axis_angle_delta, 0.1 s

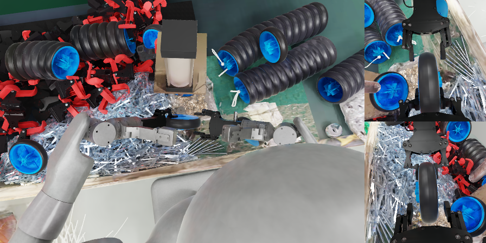R 309 -14 173, 36 87 -35, 89 -19 42, 55. L 324 70 182, 15 -73 -66, -89 20 -42, 31. Camera 115 74 944, 26 -4 -96, -17 -99 0

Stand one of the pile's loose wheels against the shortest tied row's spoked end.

right position: 0.3 0.7 -0.3; rotation: 0.37 0.52 -0.77 0.1; gripper: 5.4
left position: 0.0 0.0 0.0; gripper: 1.6
